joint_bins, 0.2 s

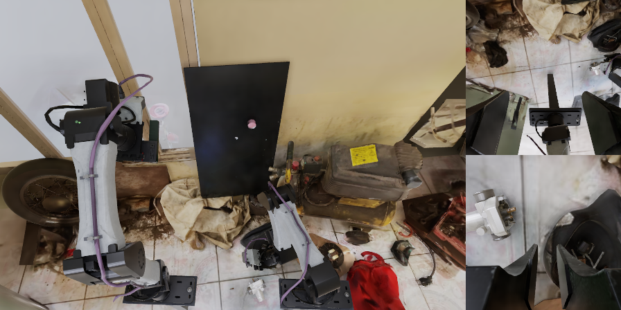R joints 22 183 48 58 -31 -75, 162 -102 128, -2 55 -83, 99 15 8, 22. L joints 11 85 109 -87 6 10, 271 270 778, 48 -1 -88, -2 -100 1, 87. Camera -116 13 1379, 56 1 -83, 3 -100 0

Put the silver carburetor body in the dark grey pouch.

147 131 126 132 130 132 64 128 128 128 128 128 128 255
